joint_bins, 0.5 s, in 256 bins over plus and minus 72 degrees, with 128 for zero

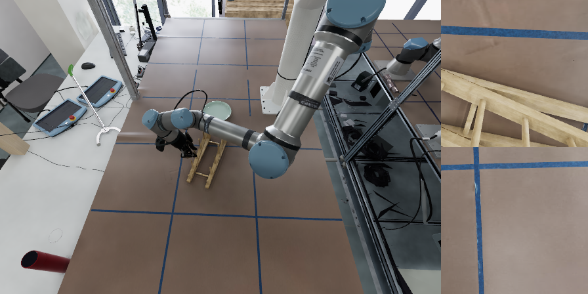R joints 93 -96 93 -92 132 -5, 422 -882 187, -6 -2 -100, -2 -100 3, 88. L joints -64 -115 -81 -63 -145 -10, 520 519 121, -46 -7 -88, 6 -100 5, 37. Camera 369 1106 1013, 2 -57 -82, -100 -3 0

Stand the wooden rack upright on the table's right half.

128 128 128 128 128 128 255 128 128 128 127 128 127 0
